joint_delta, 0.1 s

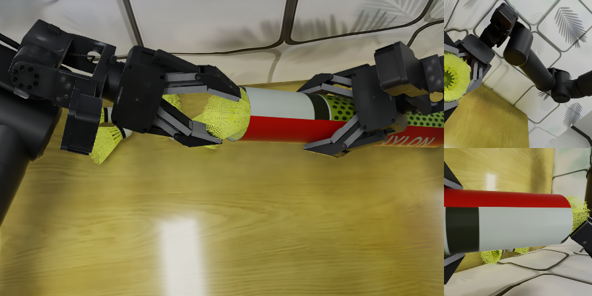R joints -7 -29 9 -109 3 17 81, 390 -115 180, 3 84 -54, 100 2 8, 66. L joints -34 27 -36 -82 13 -42 -80, 379 2 271, -29 -91 -28, -57 40 -71, 52. Camera 152 27 844, 31 -4 -95, -11 -99 0

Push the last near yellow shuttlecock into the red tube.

R500500500500500500500459 L497498498506503497494536
